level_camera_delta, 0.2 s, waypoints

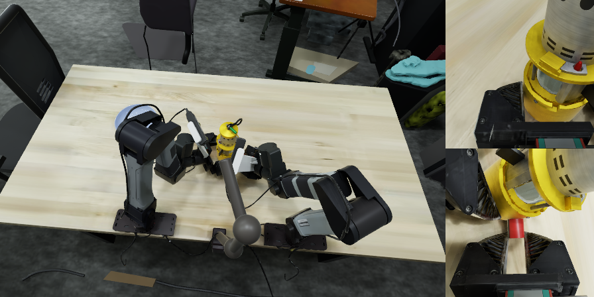R 97 822 438, -41 63 66, 27 -60 75, 22. L 37 818 461, 85 33 40, 43 0 -90, 84. Camera 846, 2 87 50, 100 -2 0

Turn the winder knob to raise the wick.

R497499499500500502495 L500500502500498500492
